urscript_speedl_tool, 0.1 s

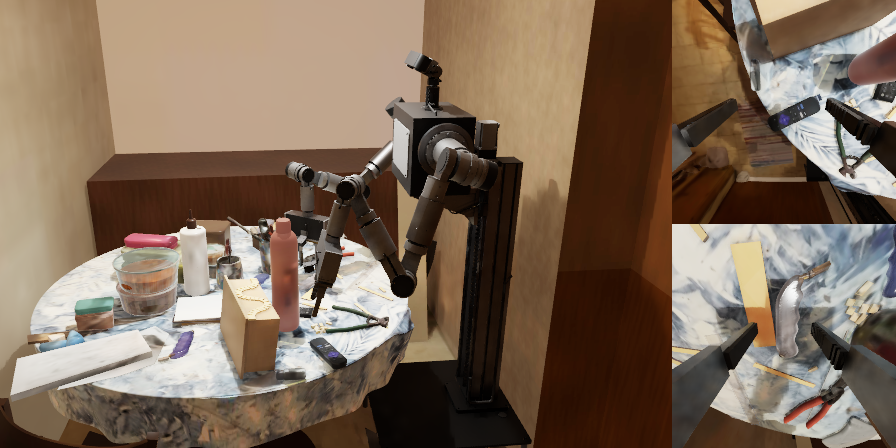R -90 813 1836, 1 100 -1, -84 1 54, 56. L -55 715 1371, -26 96 -5, -8 3 100, 92. Camera 892, 0 34 94, 100 0 0

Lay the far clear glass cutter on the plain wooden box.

speedl(in_tool([0.003, 0.021, 0.096, 0.00, 0.00, 0.04]), a=5) # right
rq_move(98) # right
speedl(in_tool([0.000, 0.000, 0.000, 0.00, 0.00, 0.00]), a=5) # left
rq_move(0) # left
